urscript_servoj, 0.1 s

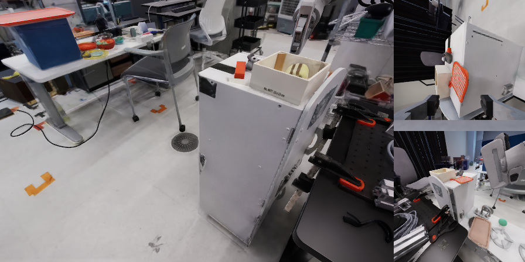R joints -25 64 -12 -70 50 78 -17, 564 -200 49, -17 88 -45, 8 -44 -89, 62. Camera 360 537 239, 50 -57 -65, -75 -66 -1
servoj([-0.4395, 1.1086, -0.2121, -1.2261, 0.8653, 1.3563, -0.2920])
rq_move(54)

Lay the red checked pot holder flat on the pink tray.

servoj([-0.5043, 1.2298, -0.1497, -1.1035, 0.9050, 1.2486, -0.2589])
rq_move(62)
